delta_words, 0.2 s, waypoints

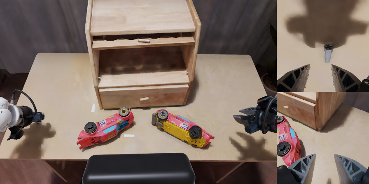R 366 662 375, -42 71 57, 81 1 59, 32. L -420 787 439, 6 88 47, -100 3 7, 35. Camera 853, 1 81 58, 100 -1 0

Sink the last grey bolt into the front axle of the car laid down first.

R right 0 open 1 L left 6 down 6 tipaway 1 cw 2 tipleft 2 open 1
